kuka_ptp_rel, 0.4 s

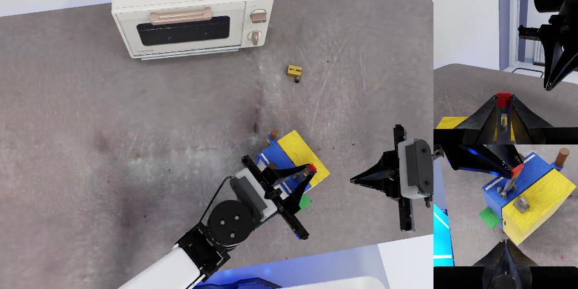R joints -16 80 73 -82 -43 -93, 256 -255 199, 17 65 -74, 97 -25 1, 0. L joints -57 109 59 51 6 -1, 282 -167 206, 45 -89 0, -89 -45 1, 13. Camera 153 10 764, 34 -4 -94, -14 -99 0

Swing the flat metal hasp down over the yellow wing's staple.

L: PTP_REL {A1 -0.14, A2 -1.36, A3 3.10, A4 -8.92, A5 -0.50, A6 0.59}
L: GRIP(0.4)
